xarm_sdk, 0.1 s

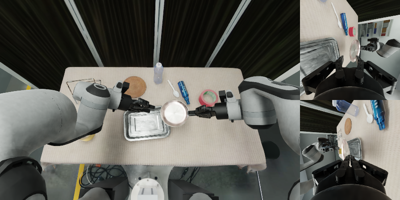R 423 -193 161, 4 87 -50, -3 -50 -87, 5. L 433 15 170, -4 -88 -47, -2 -47 88, 44. Camera 187 3 858, 39 2 -92, 5 -100 0
right.set_servo_cartesian([423.5, -192.5, 161.2, -119.9, 0.2, -2.6])
right.set_gripper_position(46)
left.set_servo_cartesian([432.6, 15.0, 170.2, 117.9, -0.1, -2.4])
left.set_gripper_position(441)

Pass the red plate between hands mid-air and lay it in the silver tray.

right.set_servo_cartesian([425.8, -193.3, 161.3, -119.9, -0.1, -2.3])
right.set_gripper_position(0)
left.set_servo_cartesian([432.6, 15.0, 170.2, 118.0, 0.0, -2.4])
left.set_gripper_position(442)
